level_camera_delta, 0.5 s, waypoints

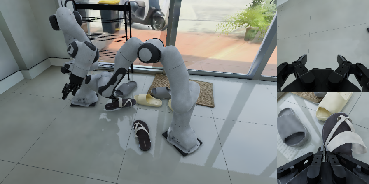R -179 815 1010, 47 81 36, 39 18 -90, 4. L -406 568 731, -48 84 -24, 18 36 91, 85. Camera 894, 0 59 81, 100 0 0

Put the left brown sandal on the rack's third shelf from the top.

R538490447498476501496 L500500500500500500500
